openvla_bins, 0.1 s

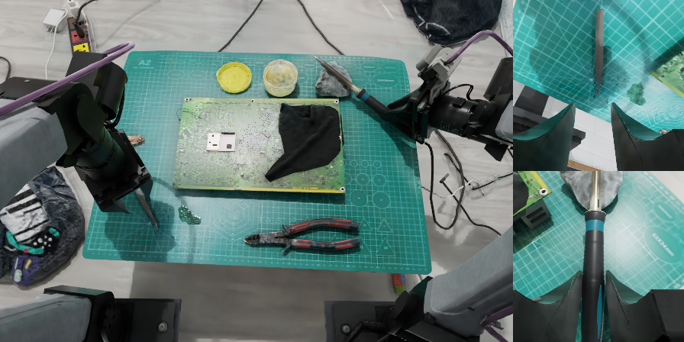R 253 -115 686, -71 -38 59, 63 -72 29, 23. L -200 46 587, -6 33 94, 83 -51 23, 34. Camera 631, -1 -36 -93

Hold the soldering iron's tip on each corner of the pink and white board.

128 128 128 128 128 128 67 128 128 128 128 128 128 101
